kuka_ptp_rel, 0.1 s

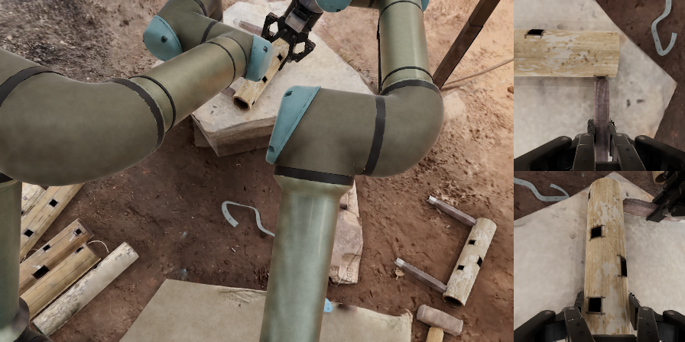R joints 87 -28 38 -83 -67 14, 795 -26 28, -25 42 -87, 38 87 31, 50. L joints 70 -53 83 -121 -91 274, 696 116 36, -1 -1 -100, -92 40 1, 15. Camera 51 -42 886, 44 3 -90, 10 -99 2

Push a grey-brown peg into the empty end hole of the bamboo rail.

R: GRIP(10.6)
L: PTP_REL {A1 -0.11, A2 -0.04, A3 0.14, A4 -0.10, A5 0.00, A6 -0.10}
L: GRIP(0.0)
